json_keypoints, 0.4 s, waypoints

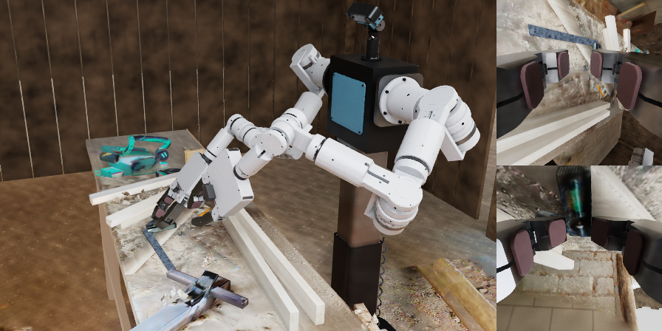R 733 -136 26, 65 -4 -76, 4 100 -2, 27. L 665 143 173, 28 -68 -68, 2 -71 71, 41. Camera 1034 1613 878, -32 -88 -34, -94 34 0
{"right": {"points": [655.4, -131.8, 117.7, 732.3, -159.6, 26.8, 734.1, -113.2, 26.0]}, "left": {"points": [631.1, 224.0, 254.9, 665.2, 121.3, 194.7, 664.1, 164.2, 151.7]}}

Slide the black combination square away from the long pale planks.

{"right": {"points": [651.8, -133.2, 118.2, 728.5, -160.6, 27.1, 730.3, -114.6, 26.4]}, "left": {"points": [631.3, 224.2, 254.7, 665.1, 121.5, 194.6, 664.2, 164.1, 151.7]}}
